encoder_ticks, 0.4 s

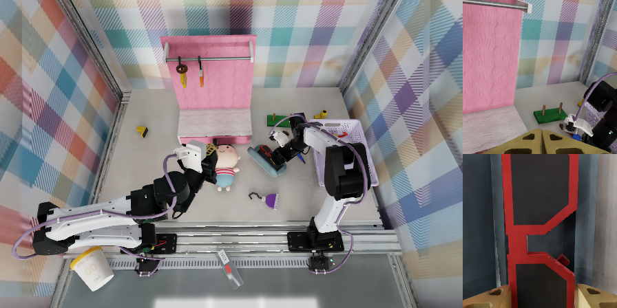R joints 9 103 66 -46 -23 -29, 328 -194 53, 6 40 -92, 63 -73 -27, 33. L joints -77 53 50 1 -52 -10, 192 54 373, 90 -44 -3, -43 -89 16, 0. Camera -161 1 954, 50 0 -87, -1 -100 -1
2147,3223,2802,1529,1788,1716,33,1170,2651,2617,2057,1461,1934,0

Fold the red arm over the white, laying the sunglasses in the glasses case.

2151,3243,2802,1528,1785,1713,0,1170,2651,2617,2057,1461,1934,0
